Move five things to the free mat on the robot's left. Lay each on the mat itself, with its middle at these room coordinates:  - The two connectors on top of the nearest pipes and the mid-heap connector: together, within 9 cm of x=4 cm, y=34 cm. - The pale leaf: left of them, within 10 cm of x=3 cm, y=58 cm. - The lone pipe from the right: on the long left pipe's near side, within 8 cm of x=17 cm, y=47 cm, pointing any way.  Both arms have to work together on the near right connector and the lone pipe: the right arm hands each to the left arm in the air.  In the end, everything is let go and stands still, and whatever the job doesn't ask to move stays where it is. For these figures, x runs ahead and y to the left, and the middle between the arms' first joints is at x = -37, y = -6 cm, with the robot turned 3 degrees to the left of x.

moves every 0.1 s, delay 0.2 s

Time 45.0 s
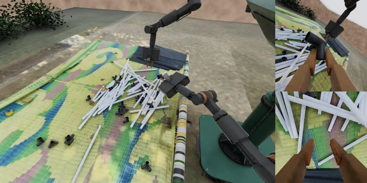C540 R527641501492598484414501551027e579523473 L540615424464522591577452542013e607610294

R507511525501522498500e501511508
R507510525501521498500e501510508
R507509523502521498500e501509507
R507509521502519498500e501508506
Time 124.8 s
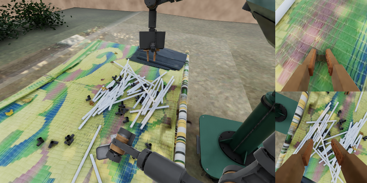C540 R523593435500594466401497490030e591495440 L475664340486582555597501522016e552586267

L502501490
L502501489
L502501489
L503501489
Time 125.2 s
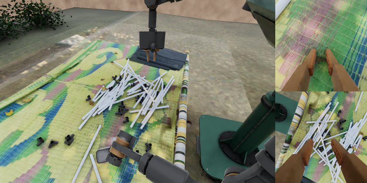C540 R523593435500594466401497490030e591495440 L476664336487583555598501522016e554587266

L502501493e505504500
L501501493e505504501
L502501492
L502501490
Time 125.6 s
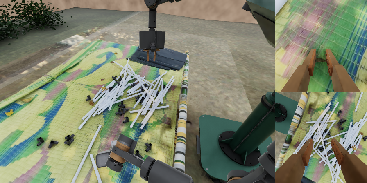C540 R523593435500594466401497490030e591495440 L477664333487583554598501522016e555588264

L503501490
L503501490
L502501493
L501501493
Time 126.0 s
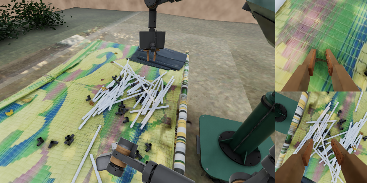C540 R523593435500594466401497490030e591495440 L477664330487583555598501522016e557588262

L502501491
L502501489
L503501489
L502501489e505503498
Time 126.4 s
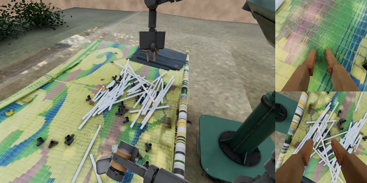C540 R523593435500594466401497490030e591495440 L478664327487583555598501522016e558588260

L501502493e504503501
L502501494
L502501491
L503501489
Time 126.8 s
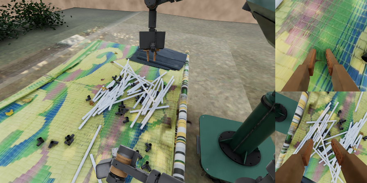C540 R523593435500594466401497490030e591495440 L479664324487583555598501522016e560588259

L503501490
L502502493
L501501493
L502501490
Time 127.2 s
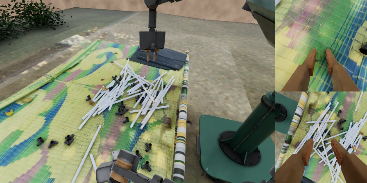C540 R523593435500594466401497490030e591495440 L479664320487583555598501522016e561588257

L503501489
L503502489
L503502489
L502501493
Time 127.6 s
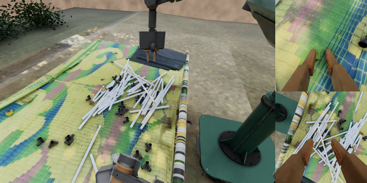C540 R523593435500594466401497490030e591495440 L480664317487583555597501522016e562588255

L502501493
L502501491
L502501489
L503501489
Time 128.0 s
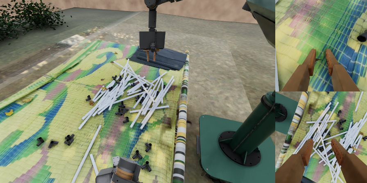C540 R523593435500594466401497490030e591495440 L481663314487582555597501522016e563588253

L503501489
L502502493
L502502493
L502501490
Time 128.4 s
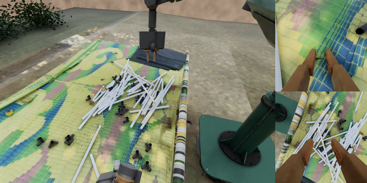C540 R523593435500594466401497490030e591495440 L481663311487582555598501522016e564587250

L502501489
L503502489
L503501489
L502501493
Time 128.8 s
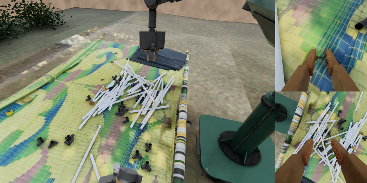C540 R523593435500594466401497490030e591495440 L482663307486582555597501522016e565587249

L502502493
L503501491
L503501489
L503502489
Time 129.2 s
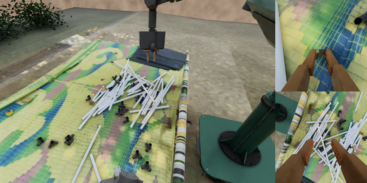C540 R523593435500594466401497490030e591495440 L483663304487583555597501522016e566586247

L503501489
L501501493
L501501494
L502500491
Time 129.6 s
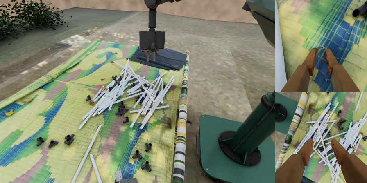C540 R523593435500594466401497490030e591495440 L484664301487583555598501522016e567586245

L502500489
L502501489e504501499
L502501490e504502499
L501500495
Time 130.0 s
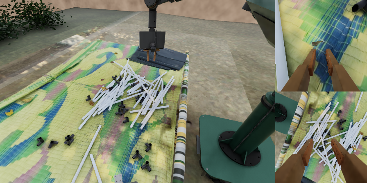C540 R523593435500594466401497490030e591495440 L485664297487583554598501522016e568585244

L502500494
L502500491
L502501489
L502501490
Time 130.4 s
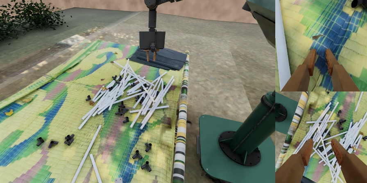C540 R523593435500594466401497490030e591495440 L485664295487583554598501522016e569586243

L501500494
L502500494
L502500492
L502500490
